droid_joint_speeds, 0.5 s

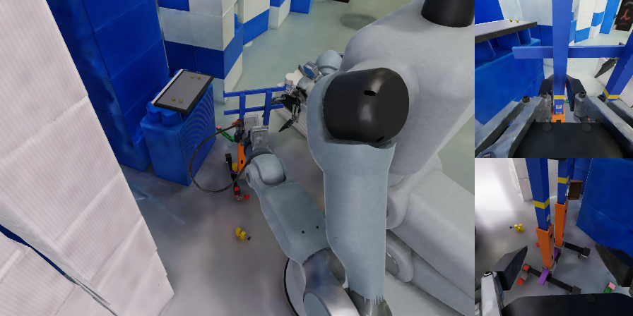R joints -51 42 -5 93 19 -2 -57, 388 -70 267, 10 85 -52, 99 -9 4, 94. L joints 94 -70 -18 -121 -6 9 10, 405 56 341, 84 -48 -26, -50 -86 -1, 16. Camera -143 566 1000, 50 -44 -75, -66 -75 0

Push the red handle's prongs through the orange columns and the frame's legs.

[0.00, 0.00, 0.00, 0.00, 0.00, 0.00, 0.00, 0.07, -0.01, 0.03, 0.04, 0.07, -0.02, -0.07, -0.04, 1.00]
